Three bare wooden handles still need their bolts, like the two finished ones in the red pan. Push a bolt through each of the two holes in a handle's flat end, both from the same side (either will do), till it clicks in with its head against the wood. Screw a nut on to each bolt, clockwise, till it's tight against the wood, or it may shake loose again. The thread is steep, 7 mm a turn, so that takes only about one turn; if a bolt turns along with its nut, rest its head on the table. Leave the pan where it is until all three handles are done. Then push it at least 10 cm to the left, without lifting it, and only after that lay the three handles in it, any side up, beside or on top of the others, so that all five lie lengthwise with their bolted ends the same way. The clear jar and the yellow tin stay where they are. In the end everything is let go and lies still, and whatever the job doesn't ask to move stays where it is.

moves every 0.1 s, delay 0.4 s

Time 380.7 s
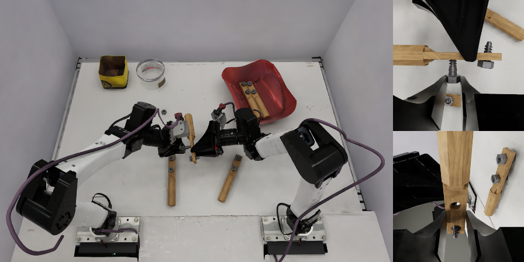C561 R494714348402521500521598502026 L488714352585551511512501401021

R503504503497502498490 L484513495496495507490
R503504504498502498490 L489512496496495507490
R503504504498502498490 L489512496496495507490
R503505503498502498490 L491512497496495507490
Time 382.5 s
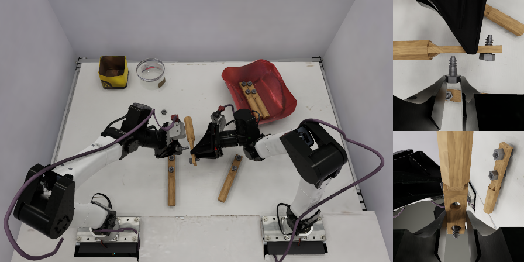C561 R495716347403524499524597498026 L485715351583554512514501401021

R499496498
R500499498
R500500499
hold
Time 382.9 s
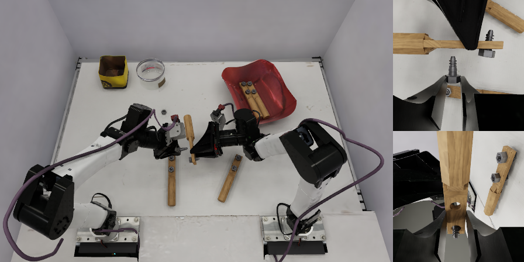C561 R494714348402521500521598501026 L484715350582555513515500401021

hold
hold
hold
L503500499
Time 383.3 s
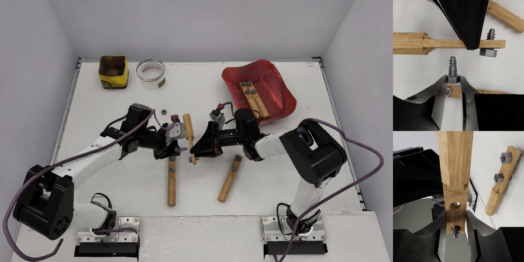C561 R494714347402520498520598502026 L484715350582555513515500401021

L506499499
L509498500
L510497501
L508497504
L505497507
L504497508
L503497508
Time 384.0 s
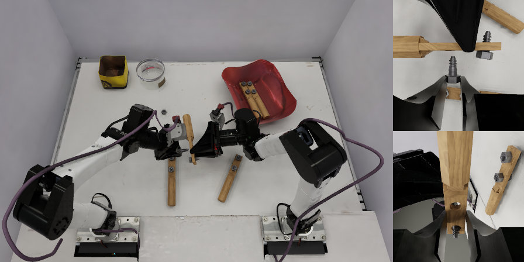C561 R494714347402520498520598502026 L486715349582555511514499401021

L503497508
L503497508
L503497507
L503497506
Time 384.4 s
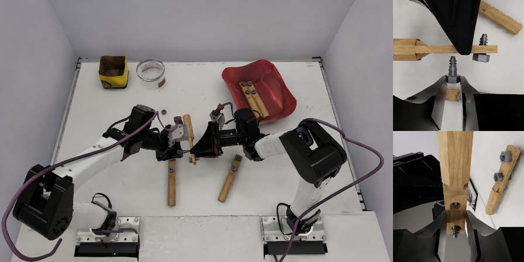C561 R494714347402521498520598502026 L486715348582556511514499401021

L502497504
L502498502
hold
hold
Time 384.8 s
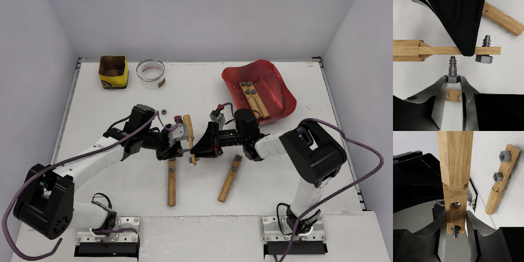C561 R494714347402521498521598501026 L486715350582555512515500401021

hold
hold
L501501500
L503501500
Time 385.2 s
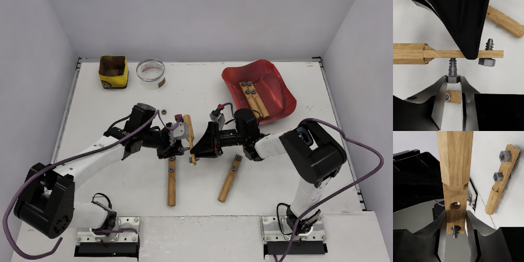C561 R494714347402521498521598501026 L487715350583555513515501401021

L505500500
L507499501
L505498502
L504498501
R499499499 L503498500
L502498500
L502498500
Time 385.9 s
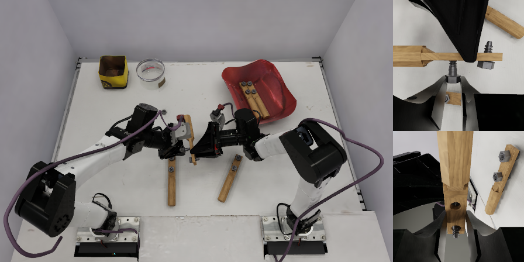C561 R494714348402521499521598501026 L488715350582556513515500401021

L502498500
L502498500
L502498500
L502498500
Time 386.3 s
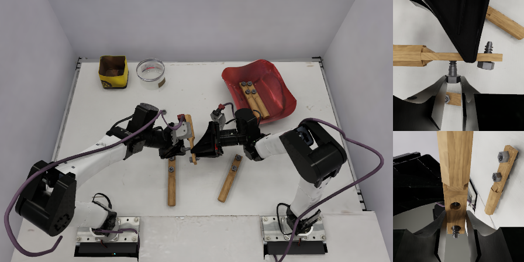C561 R495714348402521499521598501026 L488715351582556513516500401021

L502498500
L502498500
L502498500
L502498500
L502498500
L502498499
L502498499
L502498499
L502498499
L502498499
L501499499
L501498499
L501497501
L500496502
L501496502
L502497501
L502497500
R499501498 L502498500
R499501498 L502498500
R499501498 L502498500
R499501498 L502498500
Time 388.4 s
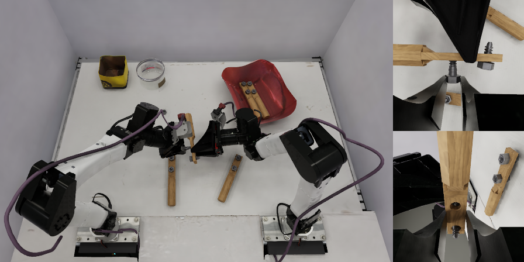C561 R495714348402520500520598502026 L489715351582556514516501401021

R499501498 L502498500
R499501498 L502498500
R499501498 L502498500
R499501498 L500496502
R499501498 L499494504
R499501498 L498492504
R499501498 L497492504
R499502498 L498493504
R499503497498500498490 L498494503
R500504498497500498490 L498500501
R500504498497500498490 L499503500
R501504499497500498490 L499504500
